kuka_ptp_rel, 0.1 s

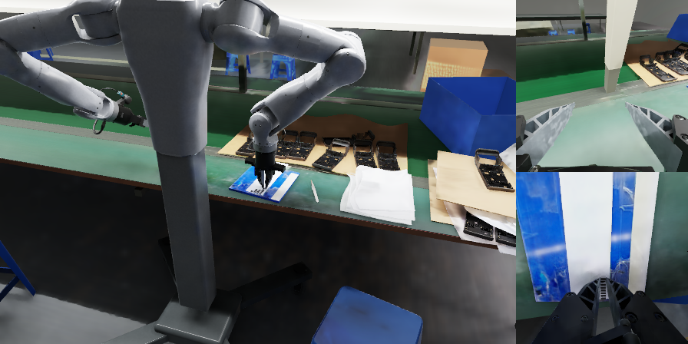R joints -37 -25 -32 -119 122 -2 -49, 138 -223 23, 0 0 -100, -17 -99 0, 8. L joints 165 -36 -106 -120 -43 -7 4, 248 304 146, 78 -21 -59, -26 -97 0, 83. Camera -923 -519 723, 83 25 -50, 29 -96 0

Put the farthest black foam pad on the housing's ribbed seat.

R: PTP_REL {A1 0.30, A2 0.50, A3 0.05, A4 -0.72, A5 0.01, A6 0.17, A7 -0.36}
R: GRIP(5.2)
